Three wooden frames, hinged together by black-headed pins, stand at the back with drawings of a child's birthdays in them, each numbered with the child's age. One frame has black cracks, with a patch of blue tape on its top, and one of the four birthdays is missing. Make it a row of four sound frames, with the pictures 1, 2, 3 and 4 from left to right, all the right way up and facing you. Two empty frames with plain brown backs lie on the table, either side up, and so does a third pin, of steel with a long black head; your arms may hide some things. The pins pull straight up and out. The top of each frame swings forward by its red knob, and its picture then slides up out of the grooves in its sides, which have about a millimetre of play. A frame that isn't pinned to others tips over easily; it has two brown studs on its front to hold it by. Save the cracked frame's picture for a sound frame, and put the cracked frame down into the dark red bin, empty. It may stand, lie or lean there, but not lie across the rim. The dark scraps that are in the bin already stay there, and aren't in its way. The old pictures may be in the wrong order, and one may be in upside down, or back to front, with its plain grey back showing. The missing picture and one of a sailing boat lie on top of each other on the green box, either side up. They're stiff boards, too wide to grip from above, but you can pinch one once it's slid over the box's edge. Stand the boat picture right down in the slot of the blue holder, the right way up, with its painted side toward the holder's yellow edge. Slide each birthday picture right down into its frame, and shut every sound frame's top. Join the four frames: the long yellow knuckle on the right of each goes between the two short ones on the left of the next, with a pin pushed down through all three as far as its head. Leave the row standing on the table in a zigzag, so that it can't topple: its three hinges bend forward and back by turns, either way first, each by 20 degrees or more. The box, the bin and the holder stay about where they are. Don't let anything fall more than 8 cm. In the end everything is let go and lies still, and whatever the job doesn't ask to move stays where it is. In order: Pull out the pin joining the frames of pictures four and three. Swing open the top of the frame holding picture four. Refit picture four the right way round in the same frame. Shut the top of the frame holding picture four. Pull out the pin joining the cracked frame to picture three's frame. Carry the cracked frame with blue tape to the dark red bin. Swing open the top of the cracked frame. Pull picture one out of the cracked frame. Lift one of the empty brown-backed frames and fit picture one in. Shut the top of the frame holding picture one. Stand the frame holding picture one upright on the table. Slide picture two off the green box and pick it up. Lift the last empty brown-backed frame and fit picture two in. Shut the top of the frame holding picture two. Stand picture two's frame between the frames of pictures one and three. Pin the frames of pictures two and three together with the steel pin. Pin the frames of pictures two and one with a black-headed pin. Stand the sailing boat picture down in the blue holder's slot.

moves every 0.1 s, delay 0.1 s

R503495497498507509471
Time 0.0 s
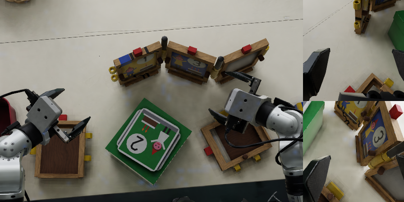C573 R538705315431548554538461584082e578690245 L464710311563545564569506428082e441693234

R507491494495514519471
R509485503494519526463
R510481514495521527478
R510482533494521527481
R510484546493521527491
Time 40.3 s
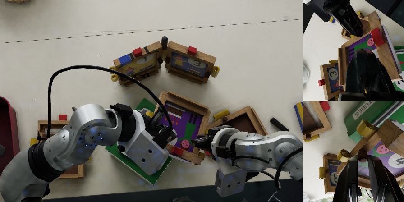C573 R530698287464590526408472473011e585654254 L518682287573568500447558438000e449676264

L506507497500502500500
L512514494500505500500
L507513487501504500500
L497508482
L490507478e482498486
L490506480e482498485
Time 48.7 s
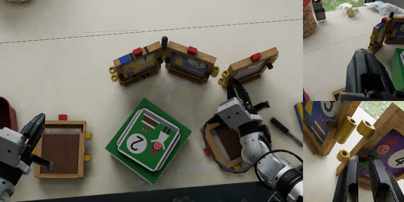C573 R548716327477515596578444528011e581683250 L452686299540522589591498460000e439688214

R493501508
R496501506
R497501506
R496501507
R496501507
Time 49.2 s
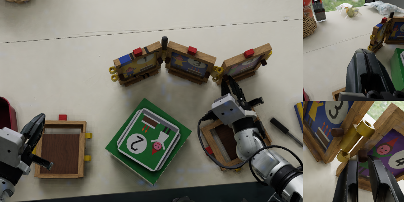C573 R545716329476515596577443528011e580684252 L452686299540522589591498460000e439688214

R498502504
R500501502
R501501502
R501500502
R502500502
R502500502
R502500502
R501500502
R501500502
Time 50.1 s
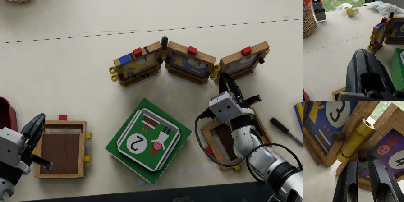C573 R545716330476515596577443529011e579684253 L452686299540522589591498460000e439688214

R502500501
hold
hold
R501500500500500500514
R501501500500500500514
R501500500500500500512
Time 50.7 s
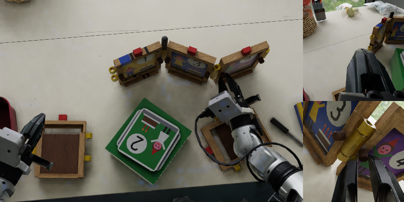C573 R545717330476517596576442530018e579684253 L452686299540522589591498460000e439688214

R500496501
R499496501
R499496501
R500497501
R503496487
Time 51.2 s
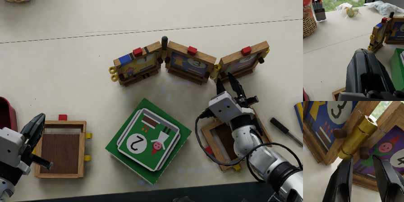C573 R545717330476517595576443530024e580683252 L452686299540522589591498460000e439688214

R506494474
R504494477
R497496490
R496499498
hold
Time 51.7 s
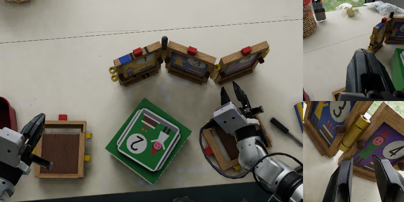C573 R547715324476516596577443529024e583681249 L452686299540522589591498460000e439688214

R499501499
R499502499
R482492489496499509500
R465482478492499517500
R448473492488498525500
R442469511487498527500
R446472526487498525500
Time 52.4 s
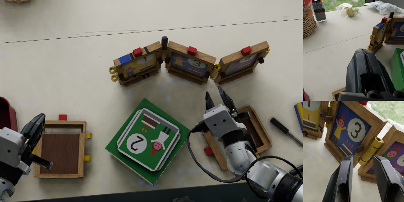C573 R534708320471519594586462535024e582680250 L452686299540522589591498460000e439688214

R453477527488499522500
R466484528490500517500
R475488529492500513500
R485491527495500508500
R489492525497500506500
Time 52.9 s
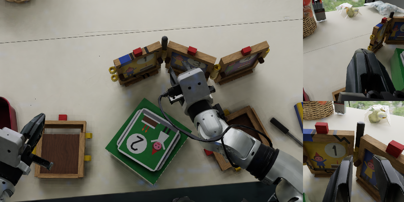C573 R515699331463525590591493540024e572683263 L452686299540522589591498460000e439688214

R492493523498501504500e484501512
R492493522499500504500e484501512
R496493515
R500493509
R499493503
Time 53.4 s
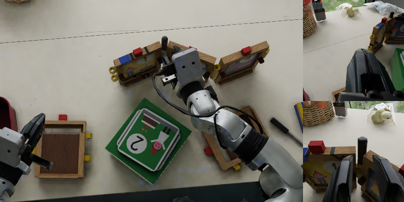C573 R512698339462526589592500540024e566683267 L452686299540522589591498460000e439688214

R498493503
R498493502
R498493502
R498494501
R498496501
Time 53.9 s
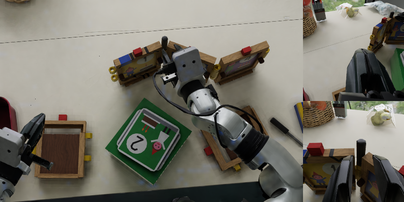C573 R512698339462526589592499540024e565683267 L452686299540522589591498460000e439688214

R498497500
hold
hold
hold
hold
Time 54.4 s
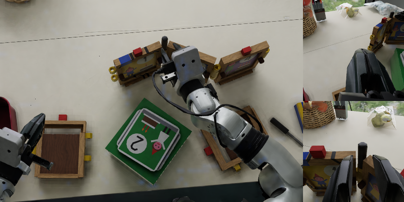C573 R512697339461525589592499540024e565683268 L452686299540522589591498460000e439688214

R499501505
R497502508499501500500
R498503510
R499504509
R500504508
R499504507
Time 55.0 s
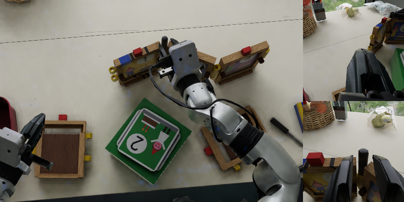C573 R510697342462525589592500539024e563682269 L452686299540522589591498460000e439688214

R498504507
R498504506
R499503504
R501502502
R500502500500500500475
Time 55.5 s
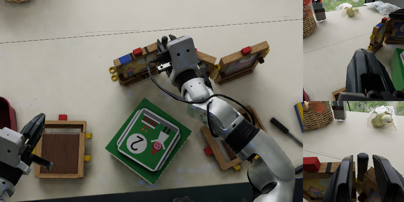C573 R510698345462526589592500539024e560682270 L452686299540522589591498460000e439688214

R500501500500500500475
R500501500500500500487
R500502500500500500488
R500501500500500500488
hold
hold
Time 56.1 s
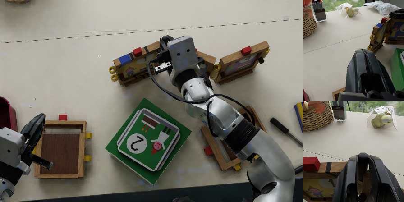C573 R510698345462525589592500539013e560682270 L452686299540522589591498460000e439688214

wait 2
R500494500
R500487499
R499481499
R500478500
R500478500
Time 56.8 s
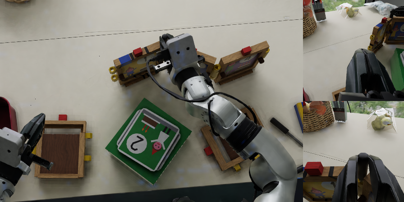C573 R509694345462526589592499540013e561680271 L452686299540522589591498460000e439688214

R501478500
R500478500
R500477500
R500472500
R501465500
